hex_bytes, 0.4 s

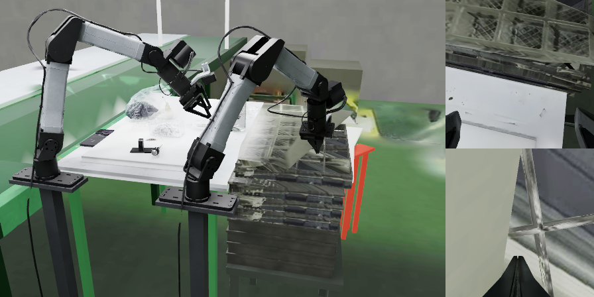R 315 503 1245, 17 94 29, 93 -5 -37, 2. L -47 371 1245, 71 71 1, 2 0 -100, 98. Camera 552, 0 37 93, 100 -1 0

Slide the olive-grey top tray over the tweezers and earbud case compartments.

80E80C7F57EE808804FB6800800800800800800005
